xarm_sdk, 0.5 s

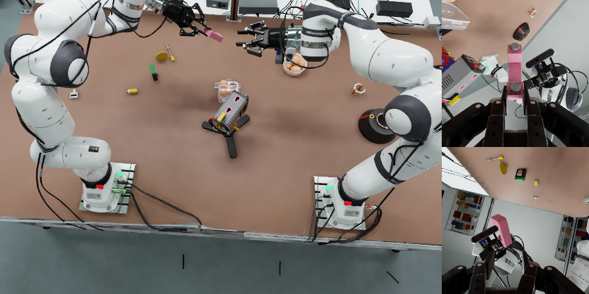R 481 -22 405, 12 97 -22, -97 7 -23, 46. L 513 105 398, -29 -88 -38, 58 -48 65, 22. Camera -302 10 1276, 36 1 -93, 6 -100 1
right.set_servo_cartesian([480.8, -22.2, 405.4, -132.8, 71.4, -48.5])
right.set_gripper_position(438)
left.set_servo_cartesian([513.2, 105.4, 397.9, 120.4, 40.7, 2.5])
left.set_gripper_position(215)

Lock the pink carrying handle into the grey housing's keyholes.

right.set_servo_cartesian([489.5, 38.3, 398.6, -122.3, 65.8, -39.1])
left.set_servo_cartesian([500.9, 130.9, 394.2, 112.5, 55.4, 7.5])
left.set_gripper_position(4)
